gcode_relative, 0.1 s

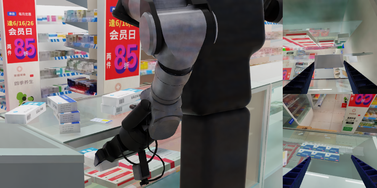R 345 -411 210, 77 32 -55, 39 -92 1, 103. L 89 273 -107, 69 16 -70, -21 98 1, 75. Camera -759 676 297, 83 -51 -21, -53 -85 0

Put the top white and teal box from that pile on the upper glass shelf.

T1 G91 G1 X0.0 Y0.0 Z0.0 A0.0 B0.0 C0.0 S103.4
T2 G91 G1 X0.5 Y0.5 Z0.6 A1.1 B-5.3 C0.3 S76.4
